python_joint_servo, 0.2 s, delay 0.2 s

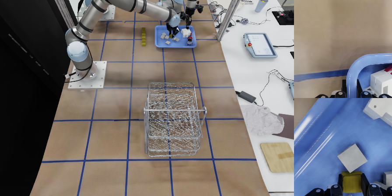R joints 112 -44 75 -121 -91 -19, 633 30 17, -2 -1 -100, 66 -75 -1, 30. L joints -94 -142 -64 -63 75 -3, 775 122 20, -1 -26 -96, -2 -96 26, 16. Camera 430 -1127 988, 0 49 -87, 100 0 -1
right.servo_j([1.963, -0.768, 1.307, -2.105, -1.581, -0.328])
right.gripper.move(0.030)
left.servo_j([-1.642, -2.478, -1.125, -1.093, 1.311, -0.047])
left.gripper.move(0.016)

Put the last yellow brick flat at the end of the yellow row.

right.servo_j([1.962, -0.813, 1.295, -2.059, -1.578, -0.539])
right.gripper.move(0.017)
left.gripper.move(0.000)
